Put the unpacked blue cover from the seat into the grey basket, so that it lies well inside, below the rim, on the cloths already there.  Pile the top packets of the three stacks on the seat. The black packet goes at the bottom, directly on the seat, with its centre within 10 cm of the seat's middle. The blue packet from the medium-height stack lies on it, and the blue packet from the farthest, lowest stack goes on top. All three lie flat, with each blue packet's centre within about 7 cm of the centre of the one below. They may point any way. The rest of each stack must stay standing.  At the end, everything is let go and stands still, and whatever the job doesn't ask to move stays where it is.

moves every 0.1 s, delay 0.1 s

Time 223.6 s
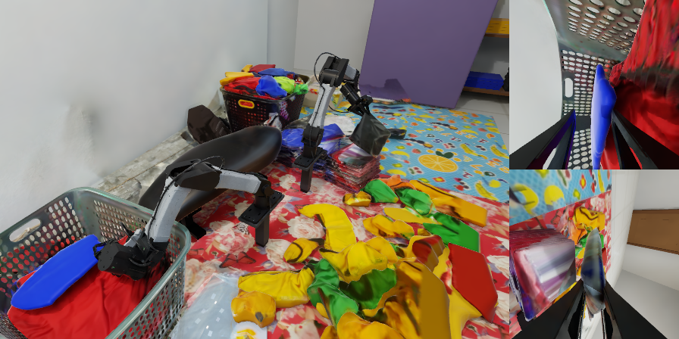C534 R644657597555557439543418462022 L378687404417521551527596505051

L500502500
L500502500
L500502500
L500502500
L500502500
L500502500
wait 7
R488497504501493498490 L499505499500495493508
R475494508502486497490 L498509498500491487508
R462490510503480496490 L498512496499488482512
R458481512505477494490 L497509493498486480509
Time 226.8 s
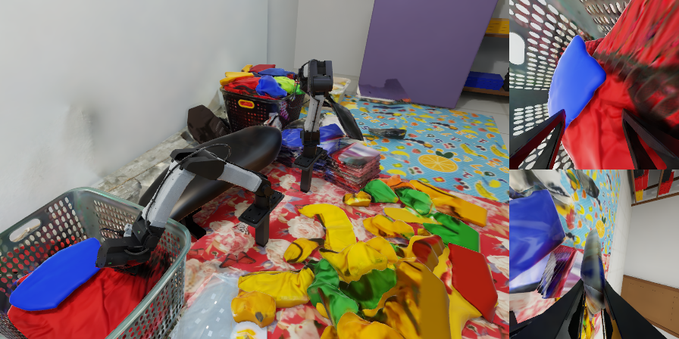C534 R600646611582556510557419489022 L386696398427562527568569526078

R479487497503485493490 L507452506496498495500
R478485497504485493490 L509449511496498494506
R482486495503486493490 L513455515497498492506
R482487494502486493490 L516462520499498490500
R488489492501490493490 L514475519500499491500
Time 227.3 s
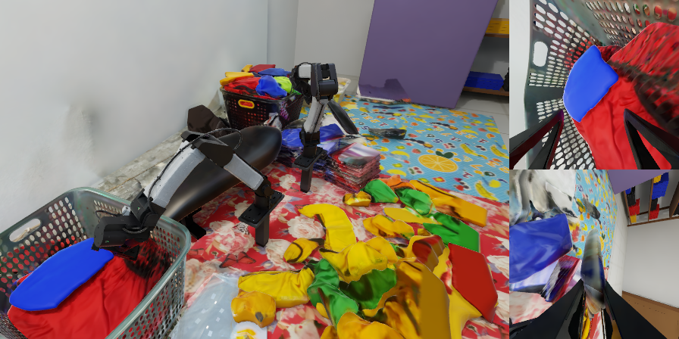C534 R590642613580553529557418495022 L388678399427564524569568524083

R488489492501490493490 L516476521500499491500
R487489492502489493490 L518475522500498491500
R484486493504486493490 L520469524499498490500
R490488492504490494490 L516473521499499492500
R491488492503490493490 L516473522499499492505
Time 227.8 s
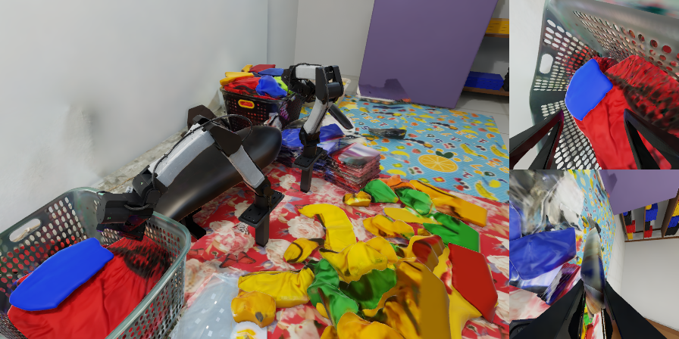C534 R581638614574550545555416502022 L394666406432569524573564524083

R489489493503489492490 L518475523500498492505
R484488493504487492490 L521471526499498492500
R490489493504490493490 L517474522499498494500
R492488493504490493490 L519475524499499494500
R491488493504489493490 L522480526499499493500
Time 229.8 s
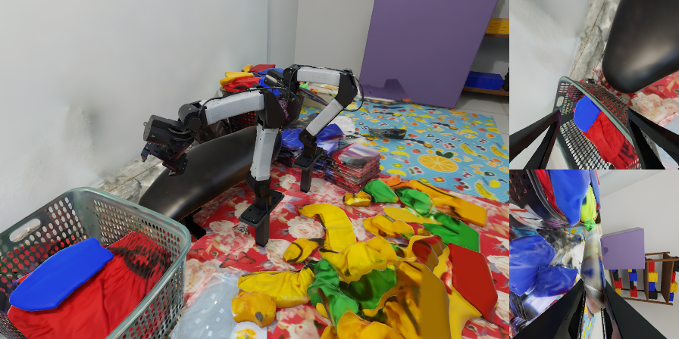C534 R548624609531531590535408519022 L421635449438572533577563506091

R487485493510490497490 L519495533497510500506
R482484491510488498490 L523495539498513499500
R488486493509492499490 L520496532498510499500
R487486492510492500490 L521495530499510499500
R484486491510490500490 L521494534499512498500
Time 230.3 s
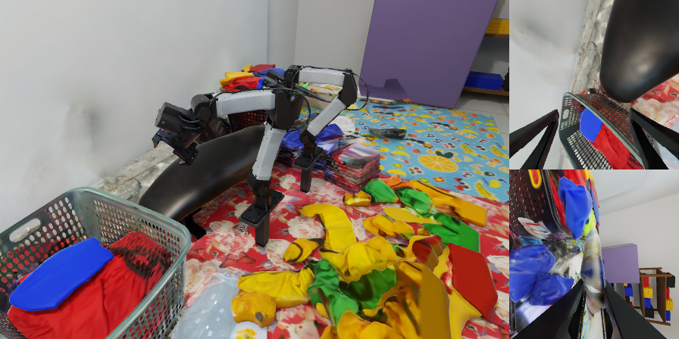C534 R541621606518525595528406520022 L428631461441571539575566495097

R478485489510488500490 L524493539499514498500
R485486492509491501490 L520494532499512499500
R484487491509491502490 L521490530500512499500
R481488489509490502490 L521488532500513499500
R476489485509488502490 L524484539500516499500
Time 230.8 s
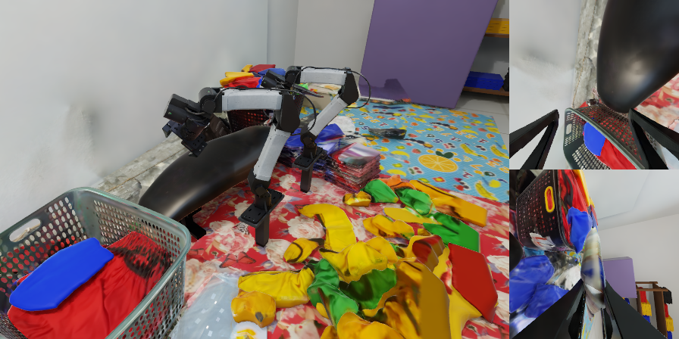C534 R531617602501520598522404519022 L435629474448572547574565483097

R482492489508491502490 L519482532500513501500
R482493488508492502490 L521478530501512502500
R479494485507491502490 L523478531501513502500
R474493481507488502490 L526477536502516501500
R480495486506492502490 L521480529502513501500
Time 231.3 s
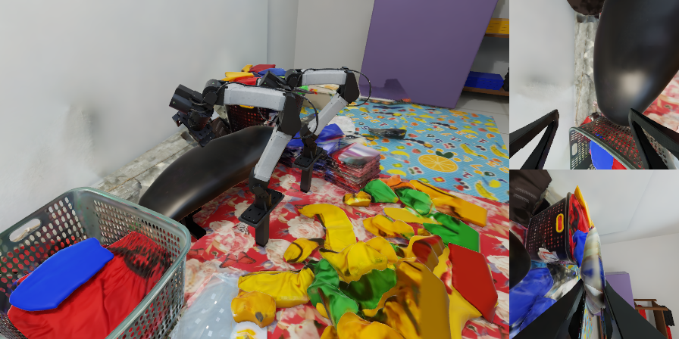C534 R521616595484515598517403517022 L442625487459572556570565469097

R481498485506492502490 L523480527503512500500
R480498483505491503490 L526479528503513500500
R476500478505489503490 L530476533504515500500
R483499484503492504490 L525479526504511501500
R483500482503492504490 L527480524505510499500
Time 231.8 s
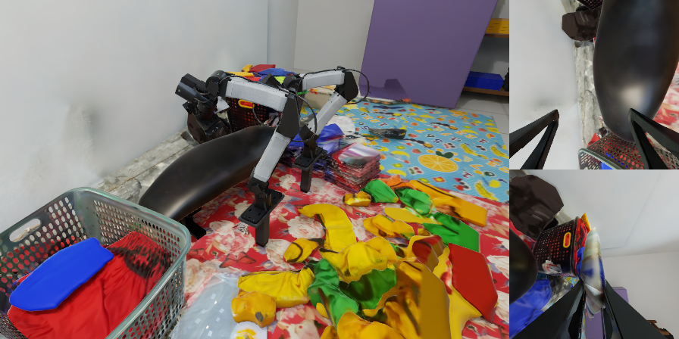C534 R510617587468511594510402515022 L451619499470570565563566458097

R481503478502491504490 L530479525507511498500
R476508472502488503490 L535476529508513498500
R482507479502491503490 L529478523507510498500
R484509478501490503490 L519483513505505499500
R482510474501488504490 L509488505503501499500
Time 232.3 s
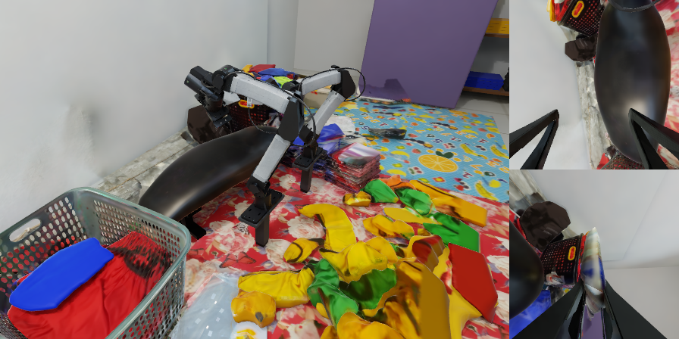C534 R502620578454509589506401513022 L461614508482566573557568453097

R478513467500485503490 L505491503
R478517464500483503490 L504492503
R479517463499482503490 L504492502
R481518463498482503490 L504492502
R482517462497482504490 L503493502
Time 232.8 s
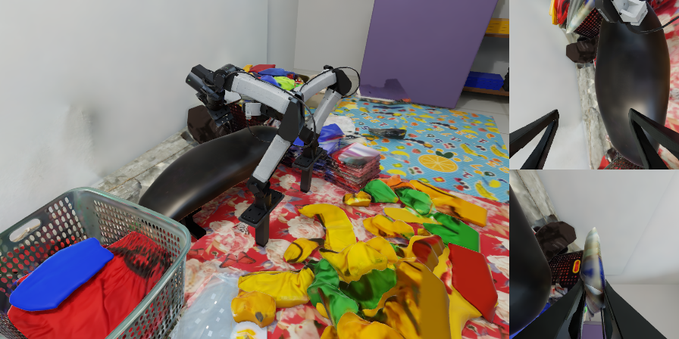C534 R494628563437508577499400510022 L462613509482565574557568454097

R483518461497481504490 L502495501
R485520462497481504490 L501498501
R486520461497481504490
R487519460496480504490
R488517460496480505490
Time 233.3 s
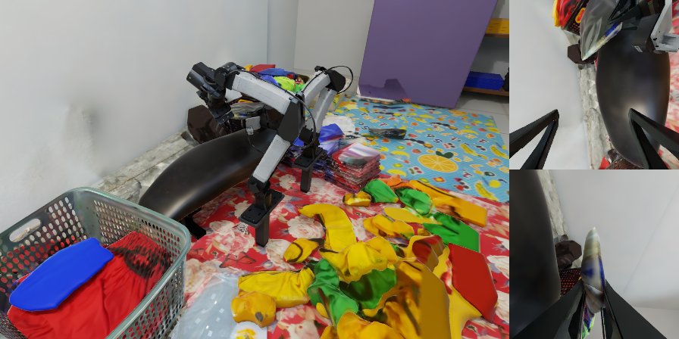C534 R489637550423510563493400507022 L462612509483564575557568455097

R490517460495480505490
R492518459495479505490
R493516459495479505490
R494516460495479506490
R495513462494481506490
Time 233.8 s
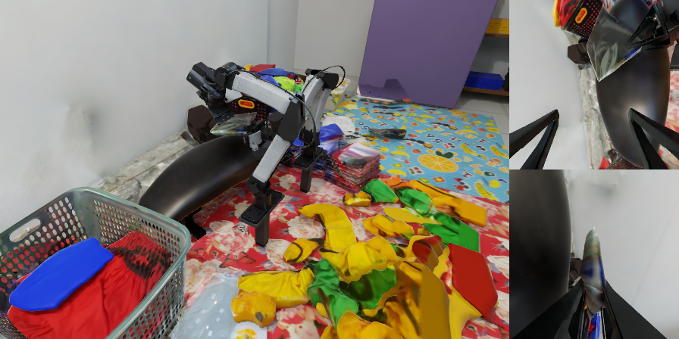C534 R486648535411512544488401502022 L462612509483564575557568455097

R497509466493482506490
R498502472492485507490
R499500476493487507490
R500500480494488506490
R501499482494489506490
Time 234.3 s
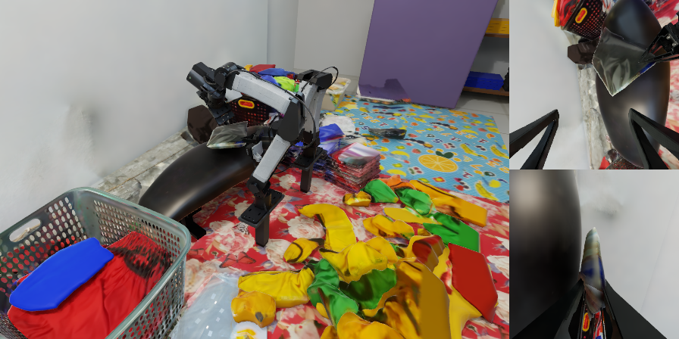C534 R484655525405512529487401500022 L462612509483564575557568455097

R502497485493491506490
R502496486494491506490
R502496488494492505490
R502496489494492505490
R502496488494492505490
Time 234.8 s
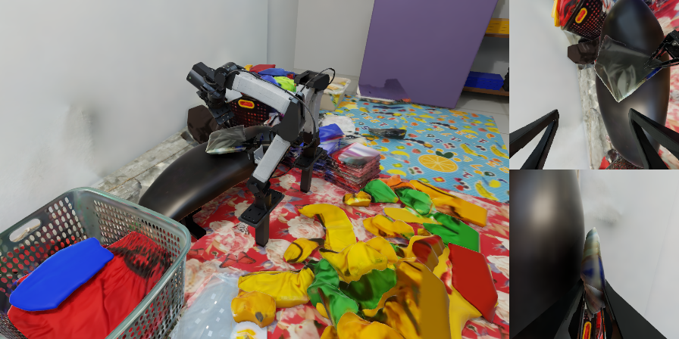C534 R484657521403512523488401500022 L462612509483564575557568455097

R503496490495493505490
R503495493495494504490
R504492495495495504490
R504492496494495505490
R504491497494496505490
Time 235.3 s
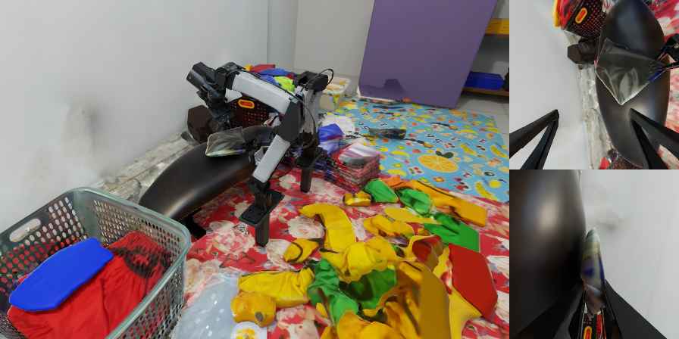C534 R484659519403512520488401499022 L462612509483564575557568455097

R503491497494496505490
R502491497495497504490
R501490497495497504490
R501492498496498503490
R500492499497499503490
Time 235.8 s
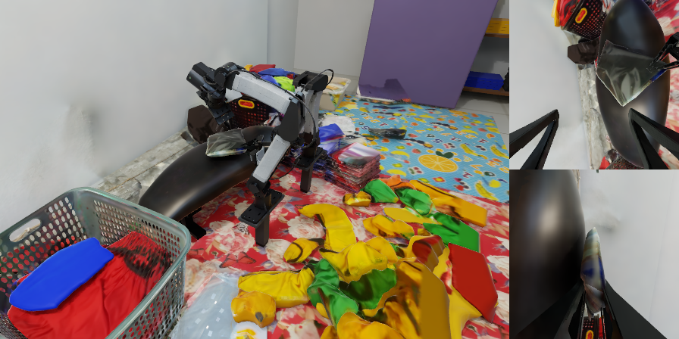C534 R485658518402511516489401502022 L462612509483564575557568455097

R500494500
R500497500
hold
hold
hold
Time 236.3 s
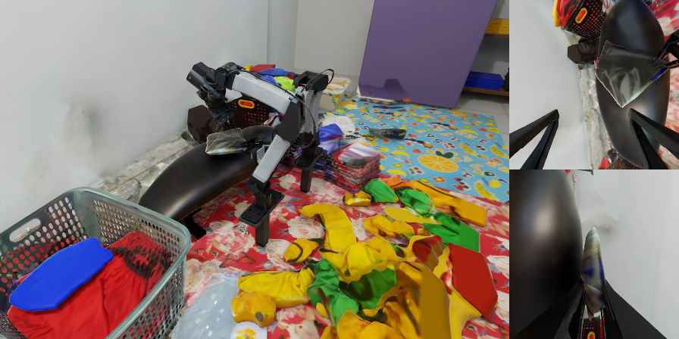C534 R485656518402508515492400504022 L462612509483564575557568455097

hold
R501510502
R501517503
R500518502
R499520501
R499516501
R499513501
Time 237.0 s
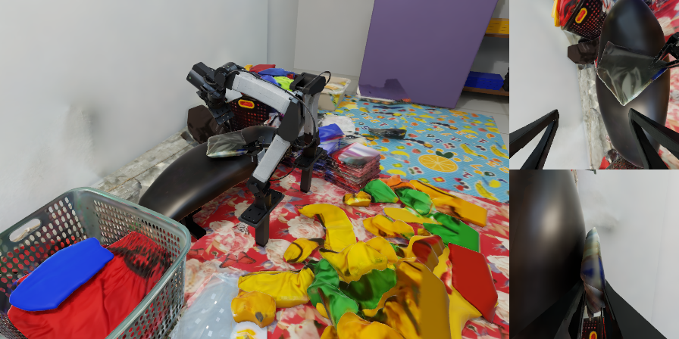C534 R485661518402508515492400504022 L462612509483564575557568455097

R499509501
R499505501500501499514
R499506501501501499509
R499506501501501498506
R499507500
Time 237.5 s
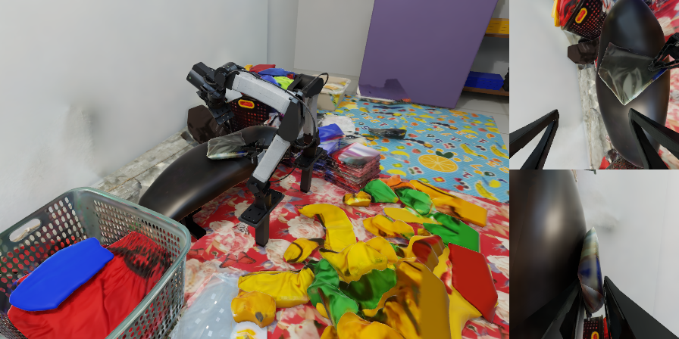C534 R485662519401508515493400505032 L462612509483564575557568455097

R499507500
R499507500
R499505500
R498503500500500499520
R497502501500500499520
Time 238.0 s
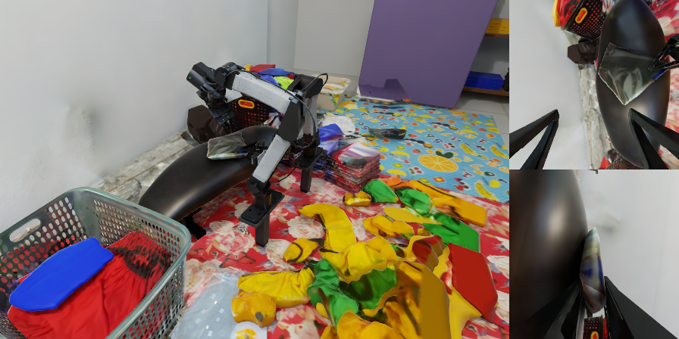C534 R485663519402509515492400504035 L462612509483564575557568455097

R497501501500500500532
R497501500500500500521
R497500500500500500511
R497498500
R500498500499500499500
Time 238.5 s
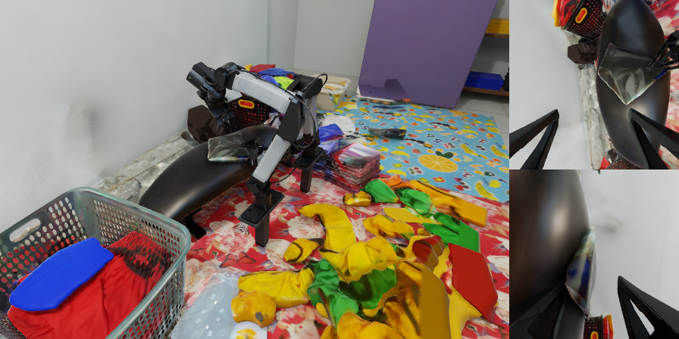C534 R485664519402510516491400503070 L462612509483564575557568455097

R502499499498500497500
R502499499498500497500
R504497498498500498500
R506499498498500498500
R507500497498500497500
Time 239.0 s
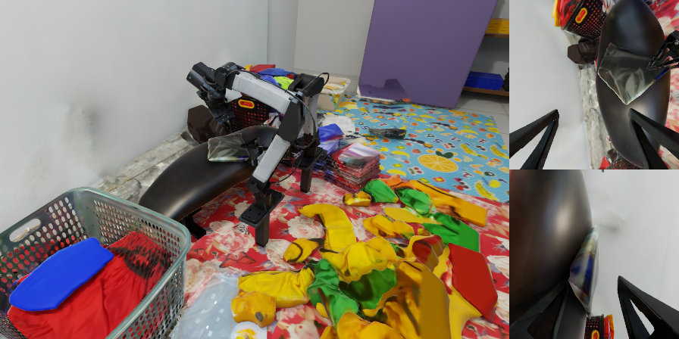C534 R486665519402513516487401503070 L462612509483564575557568455097

R508498497498500498500
R506497499
R504497501
R503496503
R502495502
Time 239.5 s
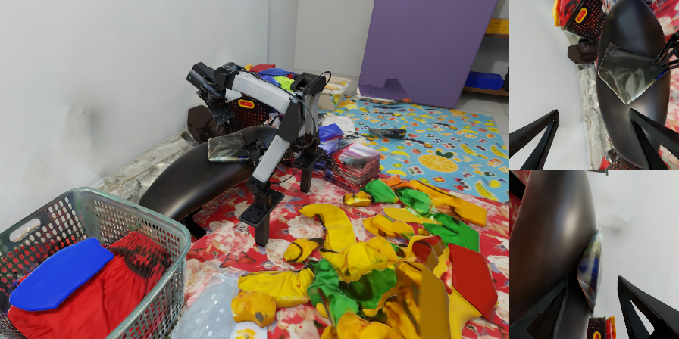C534 R487667518402516514484401503070 L462612509483564575557568455097

R502494502
R502494502
R502494502
R501496502
R501498501
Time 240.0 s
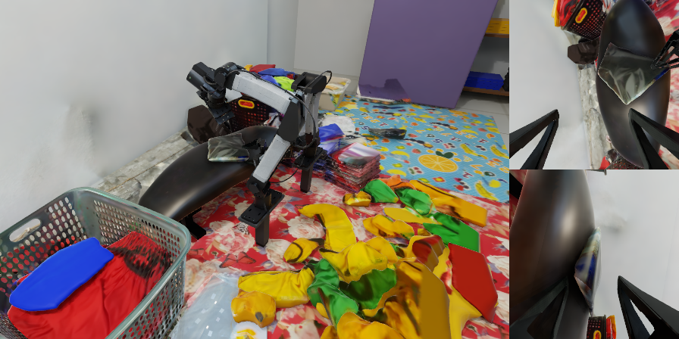C534 R488665518402516515485401505070 L462612509483564575557568455097

hold
hold
hold
R506504499499500498500
R513508498499500496500
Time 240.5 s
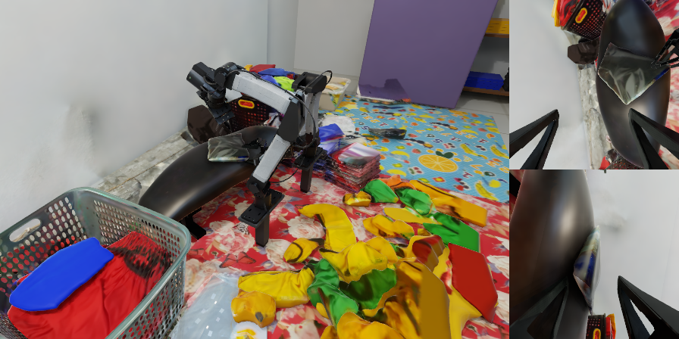C534 R488665518403516516485401505070 L462612509483564575557569455097

R521510497499500496500
R526512498500501497500
R525508504496504499500
R522502510492508500500
R519494525487512502500
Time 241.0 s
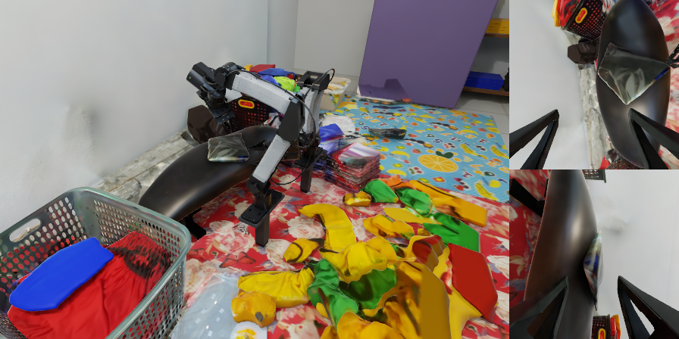C534 R496665514402518513484402510070 L462612509483564575557569455097

R517490535484515504500
R515490544484517504505
R515494549486517504505
R512502543492514502500
R512505545494514501500
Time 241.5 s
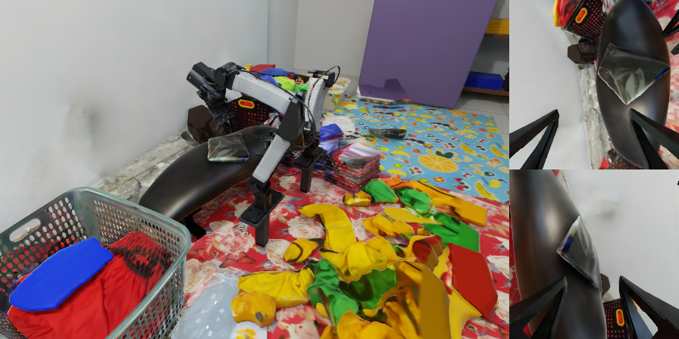C534 R501656524404515523495408539074 L462612509483564575557569455097

R511505548494515501500
R510503545495513501500
R511502546494514501500
R512503548494514501500
R511504543496513500500
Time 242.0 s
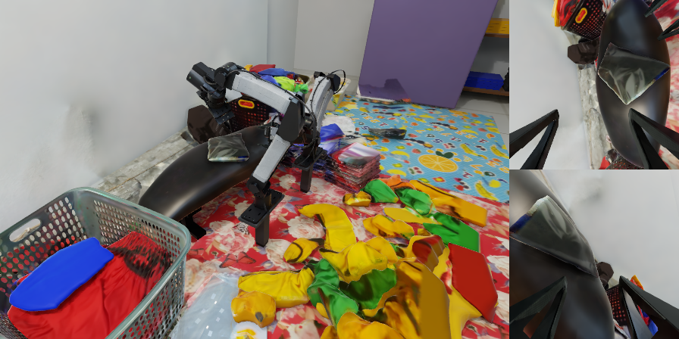C534 R504653539407514535508416554074 L462612509483564575557569455097

R513504544495514500506
R513506545495514499506
R512506540496513499500
R512504539494513500500
R512506538492512499500
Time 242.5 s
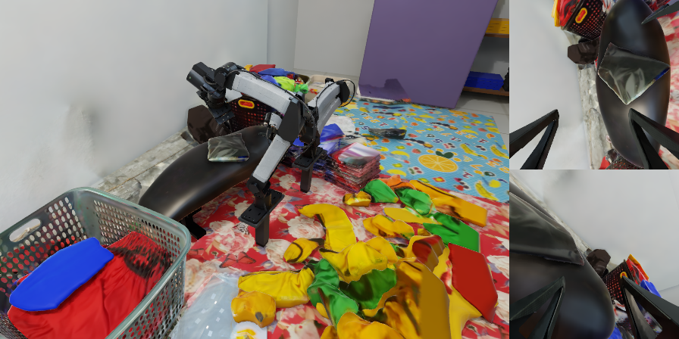C534 R508648555414513550526428564079 L462612509483564575557569455097

R510507531494509498500
R511506531492509499500
R512504531490510500500
R509505525492508498500
R510503524489508499505
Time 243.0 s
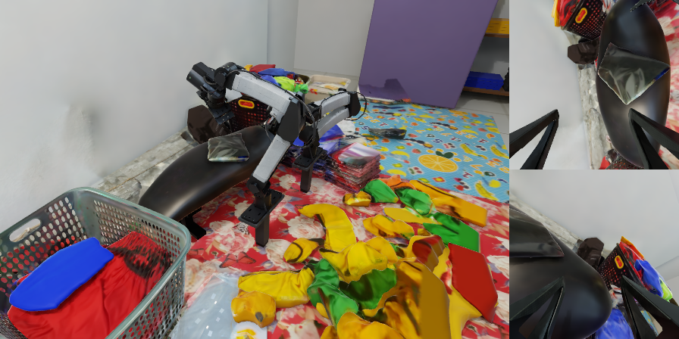C534 R514647573426516566545439566079 L462612509483564575557569455097

R510500525487509501505
R515497531484513504505
R516498530482513505500
R515500524481511506500
R515501522481511506500
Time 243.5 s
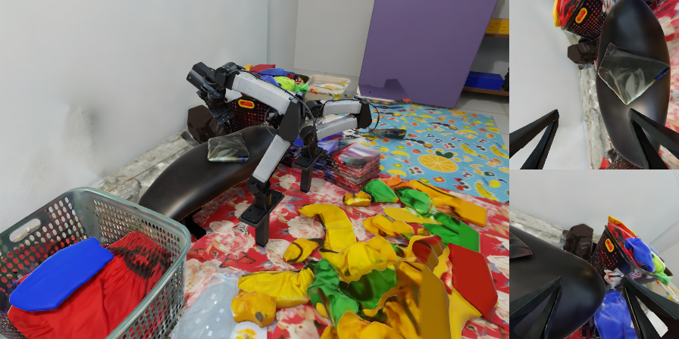C534 R521646586441524577563454562085 L462612509483564575557569455097

R515502518481511507500
R515503517480511508500
R515504515480511509505
R515505514480511509505
R514507512480510509505
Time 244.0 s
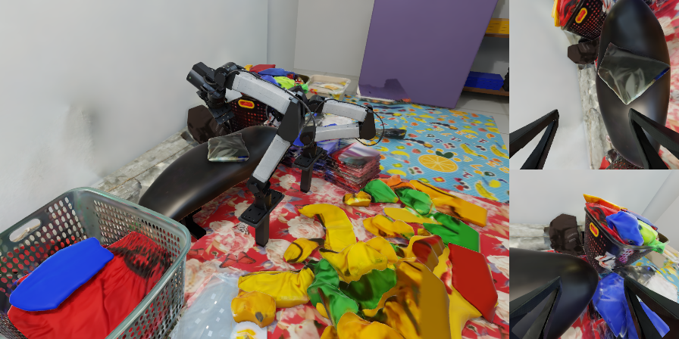C534 R531645596456534583581473553089 L462612509483564575557569455097

R514507511480509510500
R514507510480509511500
R513506509480509512500
R511506507480508514500
R511506507481507515500
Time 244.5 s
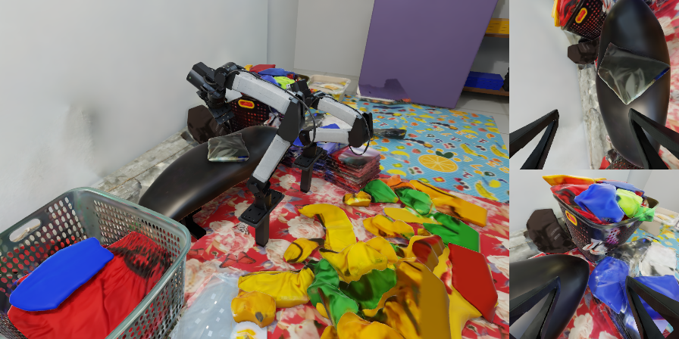C534 R542647603473548583594494534092 L462612509483564575557569455097

R511506507482507516505
R510505507482507517505
R509505506483506518500
R510504507484507518500
R512504507485507519500
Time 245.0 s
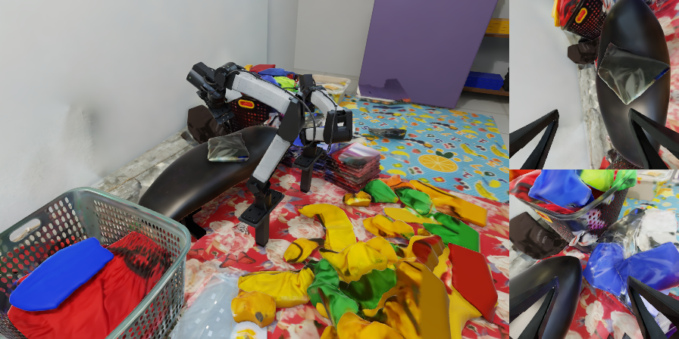C534 R554651607483562577598515509096 L462612509483564575557569455097

R512503508486507519500
R513503508486507519500
R513503508487507519500
R515503509488508520500
R517503509488509520500
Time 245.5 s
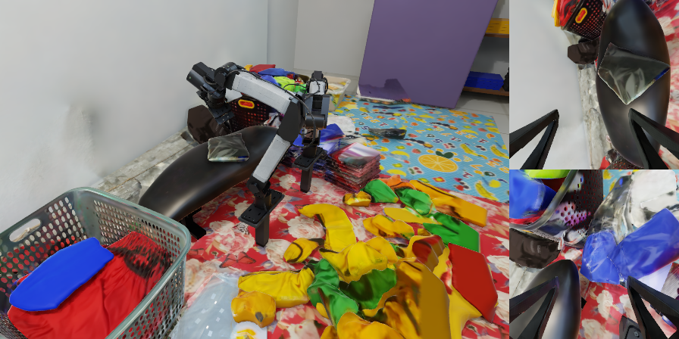C534 R566654611485575565592535481096 L462612509483564575557569455097

R518503509488509519500
R519503509488509519500
R520504509488510519500
R521505508488512519500
R521505508488513519500
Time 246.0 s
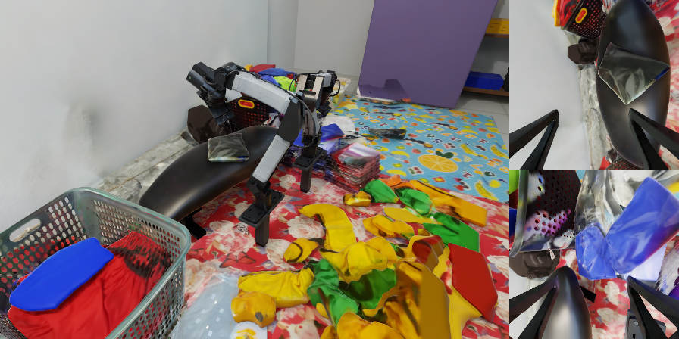C534 R577658614482583553579544458096 L462612509483564575557569455097

R523506508488514519500
R525508507487514519500
R525509507486515518500
R526509506485515518500
R526511505485516518500
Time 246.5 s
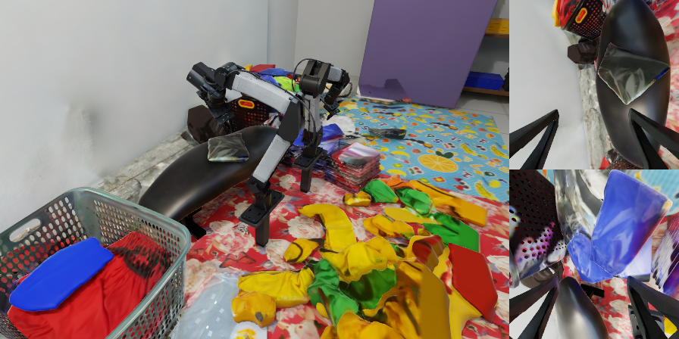C534 R590661618479588543560546435096 L462612509483564575557569455097

R527512503484516516500
R523513501485515515500
R518511499486513513500
R509509496490509510500
R506508495490508509500
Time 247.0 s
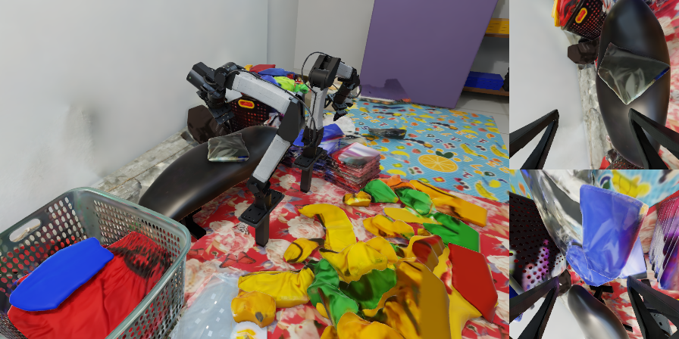C534 R602664622476591534541541419096 L462612509483564575557569455097

R506508494491507509500
R508509496491507509500
R507510495491506509500
R505509495492505509500
R504509495492505508500
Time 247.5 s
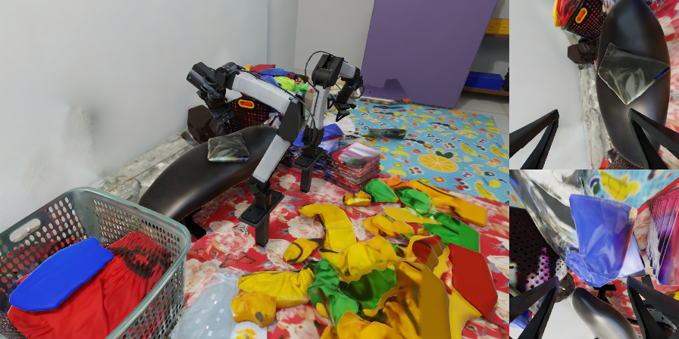C534 R606665623475592530533537413096 L462612509483564575557569455097

R504509495492505508500
R503509494492505508500
R501508494494504508500
R499507493495502508500
R497506493496501507500
